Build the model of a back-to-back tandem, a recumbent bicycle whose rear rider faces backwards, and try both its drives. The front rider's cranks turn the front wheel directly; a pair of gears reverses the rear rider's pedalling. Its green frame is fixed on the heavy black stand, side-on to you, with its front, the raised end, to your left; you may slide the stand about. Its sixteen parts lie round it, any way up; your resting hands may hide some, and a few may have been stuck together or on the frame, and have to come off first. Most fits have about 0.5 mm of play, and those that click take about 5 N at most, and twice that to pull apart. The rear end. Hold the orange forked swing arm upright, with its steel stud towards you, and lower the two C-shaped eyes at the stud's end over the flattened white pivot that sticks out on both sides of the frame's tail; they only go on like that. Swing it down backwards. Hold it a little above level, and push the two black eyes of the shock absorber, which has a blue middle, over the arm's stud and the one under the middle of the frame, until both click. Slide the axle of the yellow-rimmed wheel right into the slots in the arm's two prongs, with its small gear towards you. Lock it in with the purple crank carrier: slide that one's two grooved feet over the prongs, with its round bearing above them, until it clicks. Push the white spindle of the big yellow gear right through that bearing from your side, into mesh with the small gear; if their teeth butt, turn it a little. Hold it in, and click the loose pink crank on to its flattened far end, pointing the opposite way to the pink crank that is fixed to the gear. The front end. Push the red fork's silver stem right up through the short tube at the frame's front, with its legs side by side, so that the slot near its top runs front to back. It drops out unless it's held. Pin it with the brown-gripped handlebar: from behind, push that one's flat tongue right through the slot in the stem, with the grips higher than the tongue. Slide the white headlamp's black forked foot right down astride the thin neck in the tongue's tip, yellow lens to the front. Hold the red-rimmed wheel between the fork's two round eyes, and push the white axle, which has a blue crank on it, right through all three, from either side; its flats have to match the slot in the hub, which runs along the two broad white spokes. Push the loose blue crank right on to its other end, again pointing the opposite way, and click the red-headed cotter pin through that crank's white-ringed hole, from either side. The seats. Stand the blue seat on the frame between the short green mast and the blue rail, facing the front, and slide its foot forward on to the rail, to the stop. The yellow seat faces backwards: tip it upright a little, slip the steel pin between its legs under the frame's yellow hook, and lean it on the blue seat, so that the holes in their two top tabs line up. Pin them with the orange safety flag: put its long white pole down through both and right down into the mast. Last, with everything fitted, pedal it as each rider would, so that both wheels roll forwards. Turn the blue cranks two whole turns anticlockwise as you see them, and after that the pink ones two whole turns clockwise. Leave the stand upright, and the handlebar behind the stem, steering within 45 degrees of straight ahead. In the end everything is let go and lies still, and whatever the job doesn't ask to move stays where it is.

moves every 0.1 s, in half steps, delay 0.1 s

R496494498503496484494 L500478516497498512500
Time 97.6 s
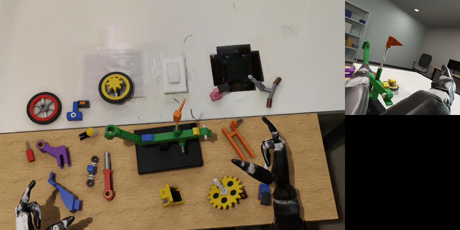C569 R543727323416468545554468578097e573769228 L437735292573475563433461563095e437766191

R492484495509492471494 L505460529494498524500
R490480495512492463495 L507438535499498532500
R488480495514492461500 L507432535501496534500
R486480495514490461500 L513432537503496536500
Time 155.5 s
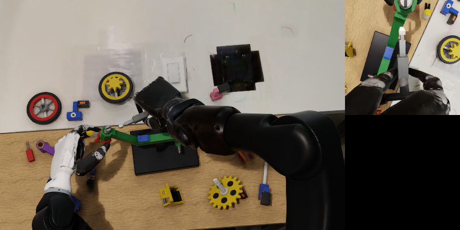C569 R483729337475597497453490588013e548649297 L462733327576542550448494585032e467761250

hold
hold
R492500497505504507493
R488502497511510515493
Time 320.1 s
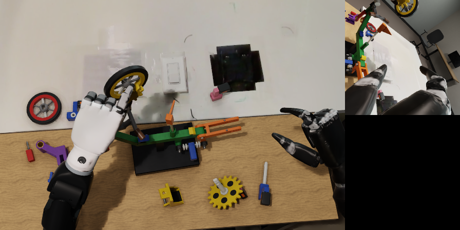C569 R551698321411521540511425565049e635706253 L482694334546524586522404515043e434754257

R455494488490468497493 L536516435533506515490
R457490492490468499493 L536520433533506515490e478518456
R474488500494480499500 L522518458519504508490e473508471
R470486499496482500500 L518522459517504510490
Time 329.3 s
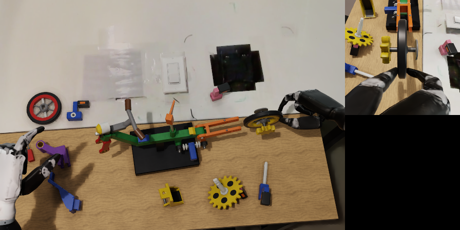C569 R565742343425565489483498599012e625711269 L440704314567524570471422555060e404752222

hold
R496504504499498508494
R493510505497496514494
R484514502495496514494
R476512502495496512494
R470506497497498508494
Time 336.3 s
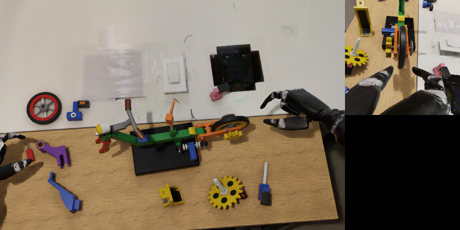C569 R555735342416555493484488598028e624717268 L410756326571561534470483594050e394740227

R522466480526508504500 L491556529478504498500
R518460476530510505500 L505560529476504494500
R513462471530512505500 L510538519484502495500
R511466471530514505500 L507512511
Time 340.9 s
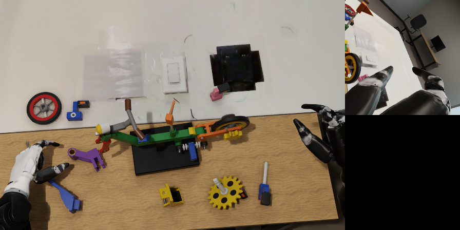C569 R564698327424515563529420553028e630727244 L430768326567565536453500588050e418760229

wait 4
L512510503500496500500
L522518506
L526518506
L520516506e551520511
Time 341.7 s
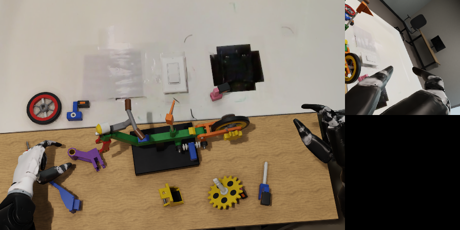C569 R564698327424515563529420553028e630727244 L433770327566565537452499588050e422762229

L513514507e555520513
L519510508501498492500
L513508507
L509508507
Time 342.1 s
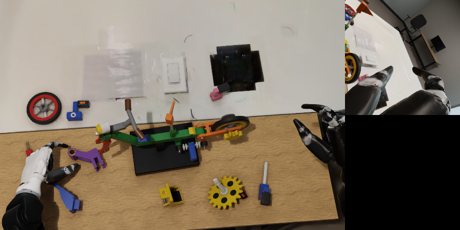C569 R564698327424515563529420553028e630727244 L435773327567565537451501587050e429764230

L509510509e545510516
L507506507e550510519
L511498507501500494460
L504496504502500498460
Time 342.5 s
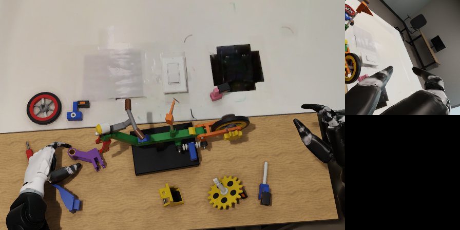C569 R564698327424515563529420553028e630727244 L436775328566565537451500587036e434766232

L500498504500500500483
L498498504500500500483
L498498504500500500483
hold
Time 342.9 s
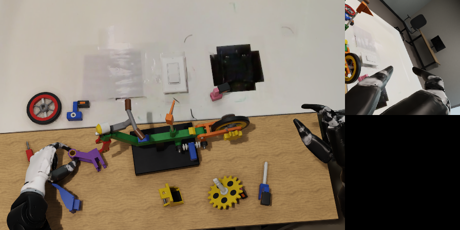C569 R564698327424515563529420553028e630728244 L436775328567565537451501587022e435766232

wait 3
R473506487506490499512 L500472500
R446512477512480497512 L500448500
R452512481510482501507 L500450504e518498524
R451514485510488501514 L502466504505506509490e520498522
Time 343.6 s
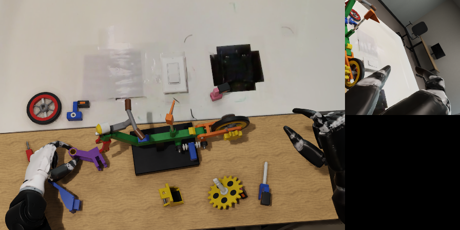C569 R558699324420513558524417551037e628730244 L437770328567565535452502588022e435765234

R442516480514488497514 L510474503507512511490
R428518473516484500508 L516478501507518515490
R451510483510488501500e465542511 L510486501505512511490
R456510480506492503511e462546500 L506486501505512513490
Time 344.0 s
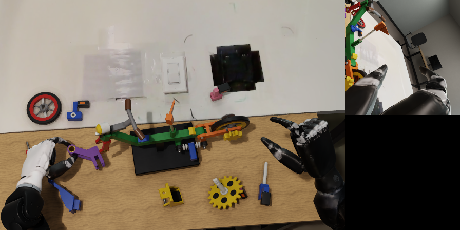C569 R548702319416509553518412544047e623736246 L438766328565569534458496590022e436764237

R449516469508496503511 L508486499505516514490e489494507
R437522460508494503507 L508482497506520517490e483492506
R455516470504496504500 L506486499505512511490
R457510470502498504505 L504486496505512513490
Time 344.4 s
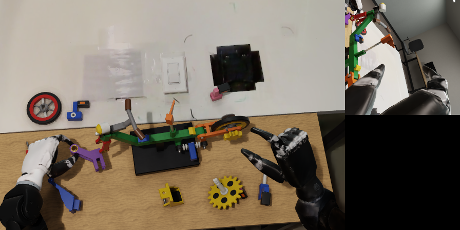C569 R537705313414505550517409539056e615745246 L439763328561574530468489594022e433763238

R447510461 L509486493507516515490
R438510452504496502500e426564473 L509484493508520517490
R457506468e432558472 L505488494505512511490e465490493
R454502476497500506500 L505486492507512511490e463488490
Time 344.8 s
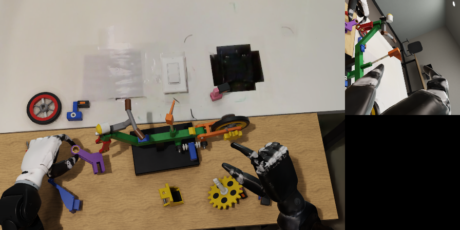C569 R529707307414504551517408536058e607752244 L441761327558577526479483596022e429762238

R440498474500502502500 L505486488509516515490
R427492467502500502500e401552489 L505484486511518515490
R448492477e413544482 L505488490507512509490
R447488487498498504500 L505482484513514509490
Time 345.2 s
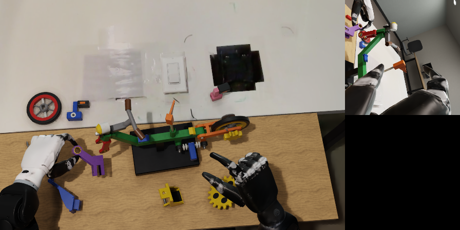C569 R517707302415504552517408535058e592761242 L442757326553581526491475596022e423760237

R436492498498500496500 L512472477519522514490e462488476
R448490497e419522502 L508480481513516511490e464488481
R474486496e435518490 L506476476517514510490
R494492499 L515462469526520506490
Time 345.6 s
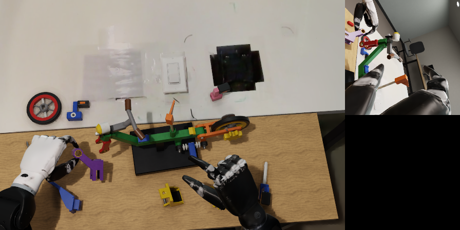C569 R509706301415507552514407535058e580765242 L444752323551581529503465594022e419758234

R496500500 L519450466532518505490
R496502500 L515446469534514503490e468490459
R496504500e477506486 L517442471538512500490e466488459
R498504500e473508483 L515448471536510503490
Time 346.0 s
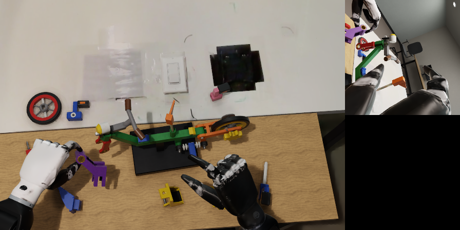C569 R509705301415506552515407534058e576766240 L448740318553574542514444582022e415758229

L519452472534508503490
L520448476536506501490e483494472
L520448480538506502490e476488474
L522458476535508507490
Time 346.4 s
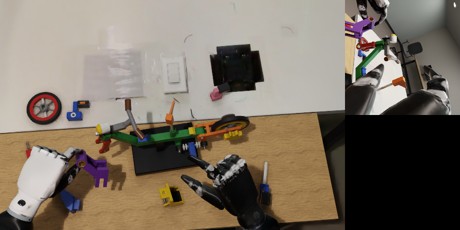C569 R509705301415506552515407535058e573767239 L452727313555559559519422560022e412757224

L522460478535506507490
Re485504493 L526458476535508507490e487494489
Re485504493 L528460477535508507490e479488490
L528468475535508509490
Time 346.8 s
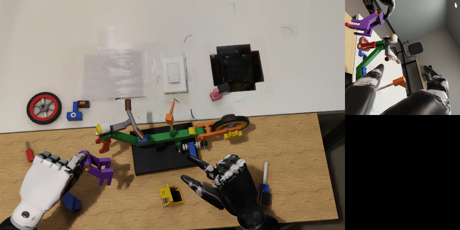C569 R509705301415506552515407535058e572767238 L457718309555545571527411536022e410756222

L528470477535508509490
L532470475535510511490e488490501
L534472475535510511490e480484502
L534478475533510513490
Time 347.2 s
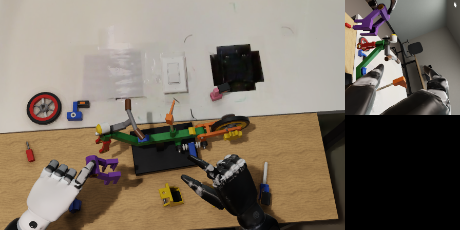C569 R508705301415506552515407535058e572768238 L462713305556532577534407514022e409756222

L534478477533508511490
L536478477535508511490e487488513
L538482477535510513490e480482516
L538488477533510517490
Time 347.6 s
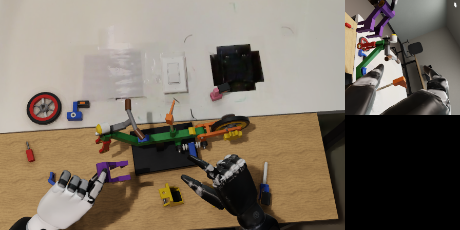C569 R508705301415506552515407535058e571768238 L470709300558517580545412486022e408754224

L536488483535508515490
L538490485535506515490e490486525
L539492488533506515490e483480529
L539496488533506517490
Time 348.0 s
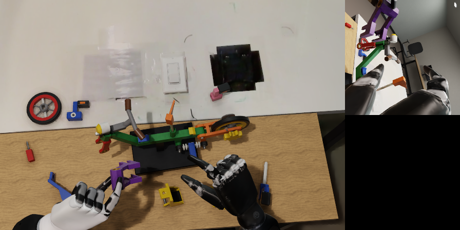C569 R508705301415506552515407535058e571768238 L476707297559505581553422466022e407752228

Re488502495 L539498494535504515490
Re488502495 L538498498535504515490e498486538
L542498502533504515490e498482542
L542498504535502517490
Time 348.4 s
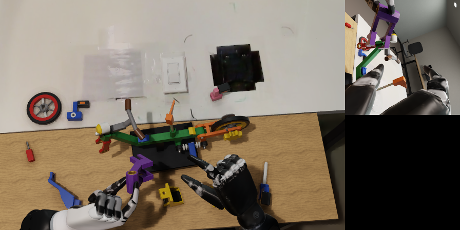C569 R509705301415506552515407535058e570768237 L485707296561491579562443446022e407750235

L541496508535500515490
L543494512535500513490
L543492514531500513490
L539490516527498511490
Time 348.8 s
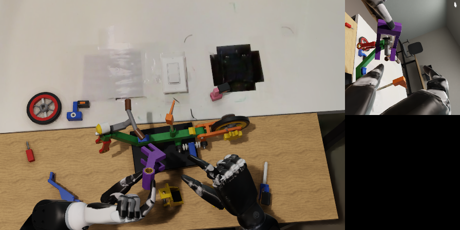C569 R508705301415506552515407535058e570768237 L492707299561480577569465437022e410749243

L531490511524498506490
L525492508518500504490
L519494508514500503490
L517494508512498503490
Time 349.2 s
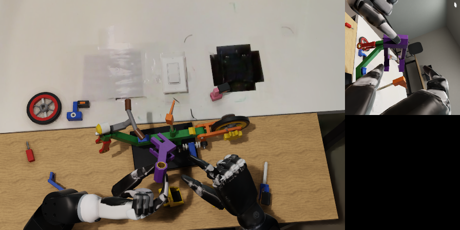C569 R508705301415506552515407535058e570768237 L496706301560473575572477434022e413749249

L516494505510498503490
L516494505510500501490
L513494507510500501490
Re488502495 L514496505508500503490
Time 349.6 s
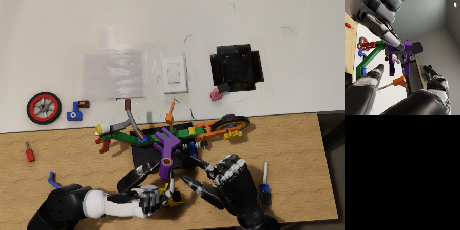C569 R508705301415506552515407535058e570768237 L499705303560469574573483434022e415748251

Re488502495 L508496501
L504498498
hold
hold
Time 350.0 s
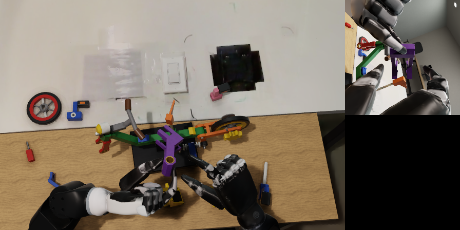C569 R508705301415506552515407534058e568768237 L500705303560469573573485434022e416748252

R485500509498502498500
R472502515498504498500
R470498517498504498500
R481494508
R485492507
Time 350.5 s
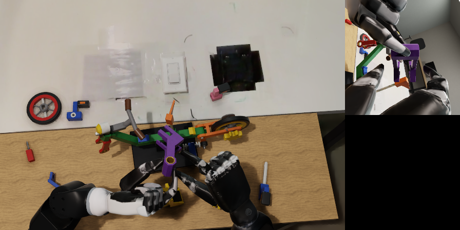C569 R505707304417509554513408536058e564768237 L500705303560468573573485433022e416748252

R485496511
R483498510
R489496507
R489496505
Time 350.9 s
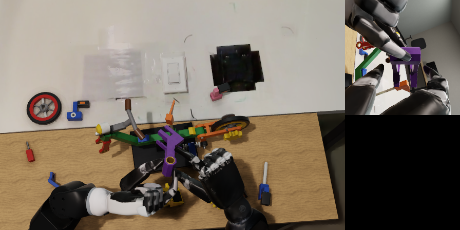C569 R502707306416510554513408537058e562768239 L500705303560468573573485433022e416748252

R487496507
R485496509
R489494507
R494494503502500500460
